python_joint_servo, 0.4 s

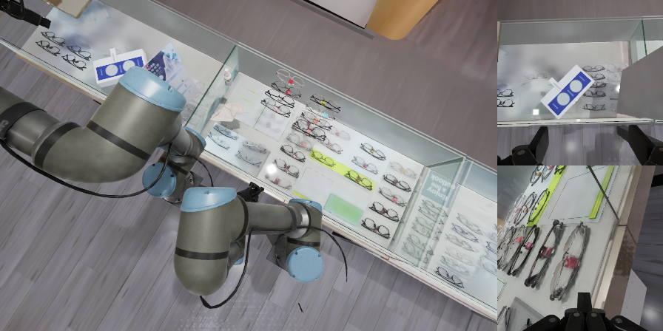R joints 23 -133 -145 -35 63 -159, 173 -47 46, 64 -41 -65, -77 -34 -55, 1. L joints -2 -84 -78 -106 72 88, 232 710 656, 34 0 -94, 0 -100 0, 88. Camera 82 -25 1207, 14 8 -99, 49 -87 0
right.servo_j([0.408, -2.328, -2.527, -0.609, 1.108, -2.769])
right.gripper.move(0.001)
left.servo_j([-0.034, -1.472, -1.370, -1.845, 1.250, 1.528])
left.gripper.move(0.088)

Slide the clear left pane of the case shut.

right.servo_j([0.394, -2.324, -2.500, -0.637, 1.095, -2.780])
